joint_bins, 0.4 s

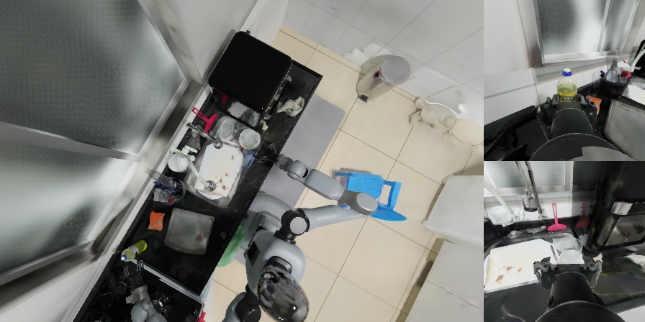R joints -149 48 89 134 73 -20 7, 321 -486 210, 81 -12 -57, -16 -99 -3, 101. L joints 128 14 -62 -81 -90 -9 31, 635 388 272, 77 -54 -34, -58 -82 0, 54. Camera 310 -274 1572, 4 -7 -100, -87 -50 0

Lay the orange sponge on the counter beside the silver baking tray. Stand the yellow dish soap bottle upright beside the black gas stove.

129 127 126 127 127 129 136 255 132 130 128 130 126 124 128 32
